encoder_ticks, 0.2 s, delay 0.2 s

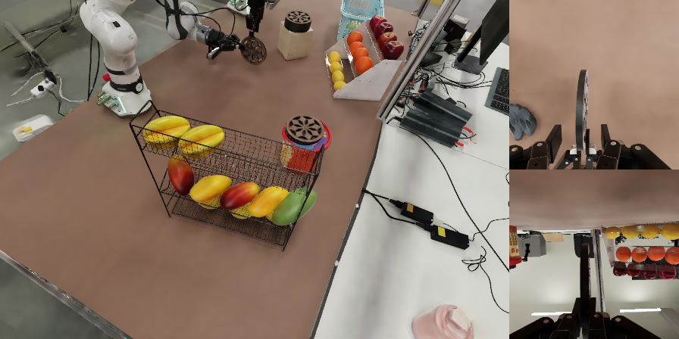R joints 70 35 20 -130 -99 81 -17, 266 -57 141, 100 6 -1, -6 100 0, 10. L joints -40 27 -27 -93 13 117 -73, 322 -57 231, 0 0 -100, 7 -100 0, 50. Camera 855 -1143 871, -23 54 -81, 88 47 6
2848,2448,2275,571,926,2970,1849,10,1595,2355,1746,986,2195,3382,1219,50

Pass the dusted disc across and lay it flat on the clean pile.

2847,2448,2276,571,926,2970,1851,0,1595,2364,1752,956,2203,3420,1216,50
